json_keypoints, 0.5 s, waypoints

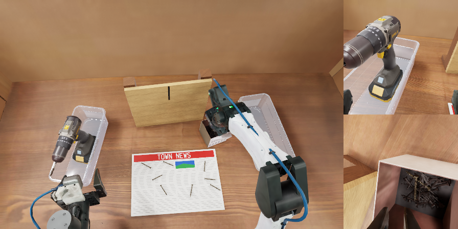R 443 -156 114, 36 0 -93, -84 -45 -32, 14. L 224 303 209, 96 17 -24, 18 -98 2, 95. Camera 45 21 933, 47 -1 -88, -3 -100 -1
{"right": {"points": [400.3, -156.1, 225.9, 457.7, -148.5, 119.4, 429.1, -163.8, 108.4]}, "left": {"points": [109.8, 283.3, 238.1, 234.6, 246.9, 210.1, 214.2, 359.8, 207.6]}}

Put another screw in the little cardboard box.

{"right": {"points": [299.5, -93.0, 254.3, 351.3, -61.9, 148.2, 324.8, -95.0, 134.9]}, "left": {"points": [110.3, 283.1, 238.2, 234.9, 246.6, 209.6, 214.5, 359.6, 207.0]}}
